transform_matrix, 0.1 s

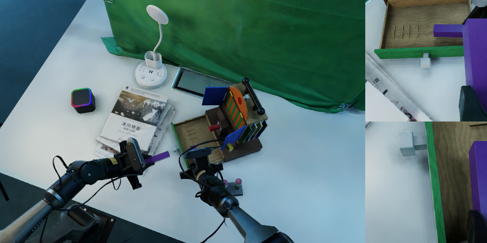R 316 32 46, 50 34 -80, 55 -83 -1, 18. L 232 169 175, 55 -50 -67, -75 -65 -13, 18. Camera 31 -19 1020, 39 15 -91, 35 -94 0
right matrix: 0.671 0.550 0.497 0.316 0.434 -0.835 0.339 0.032 0.601 -0.011 -0.799 0.046; gripper: 0.018
left matrix: 0.368 -0.752 0.546 0.232 -0.576 -0.646 -0.501 0.169 0.730 -0.130 -0.671 0.175; gripper: 0.018

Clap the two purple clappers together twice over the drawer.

right matrix: 0.653 0.554 0.516 0.319 0.416 -0.832 0.368 0.042 0.633 -0.026 -0.774 0.062; gripper: 0.000
left matrix: 0.402 -0.721 0.565 0.238 -0.591 -0.675 -0.441 0.184 0.700 -0.156 -0.697 0.160; gripper: 0.000
